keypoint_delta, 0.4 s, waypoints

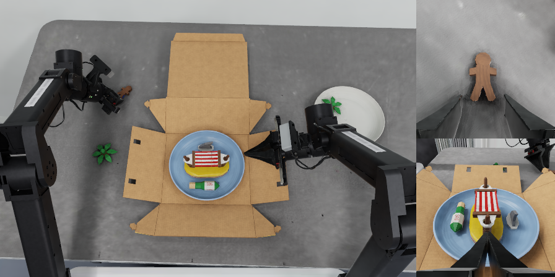R 103 755 335, -94 35 0, 0 -1 100, 0. L -269 834 553, 40 82 40, 71 0 -70, 41. Camera 848, 0 89 45, 100 0 0

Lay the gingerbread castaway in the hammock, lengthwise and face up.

R500500500500500500500500500 L501502501496499506502499499
